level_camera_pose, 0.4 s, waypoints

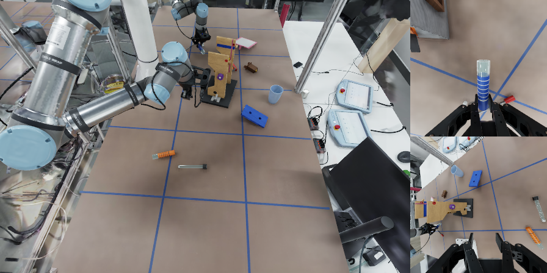R -58 664 728, 13 89 44, -24 46 -86, 58. L -45 932 1524, -10 97 24, -93 0 -38, 27. Camera 1008, 0 82 58, 100 0 0
R486666432513589544476546414058 L489733631490597524407500462027

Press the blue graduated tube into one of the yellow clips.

L489732631490597524407500462000
